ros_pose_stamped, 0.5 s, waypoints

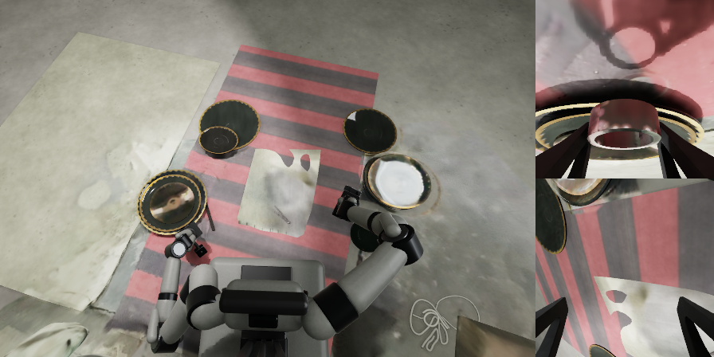R 426 -329 243, 56 -26 -79, -71 34 -62, 87. L 310 362 82, 35 30 -89, -66 76 0, 50. Camera -25 -8 1389, 43 1 -90, 3 -100 0
right_pose: {position: {x: 0.4255, y: -0.3292, z: 0.2432}, orientation: {x: -0.503, y: 0.801, z: -0.275, w: 0.175}}
right_gripper: {position: 0.0867}
left_pose: {position: {x: 0.3102, y: 0.3619, z: 0.0824}, orientation: {x: -0.339, y: 0.910, z: 0.084, w: 0.222}}
left_gripper: {position: 0.0503}

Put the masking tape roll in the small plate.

right_pose: {position: {x: 0.4256, y: -0.3293, z: 0.2430}, orientation: {x: -0.503, y: 0.801, z: -0.275, w: 0.175}}
right_gripper: {position: 0.0880}
left_pose: {position: {x: 0.4337, y: 0.4577, z: 0.0898}, orientation: {x: -0.373, y: 0.895, z: 0.094, w: 0.225}}
left_gripper: {position: 0.0406}
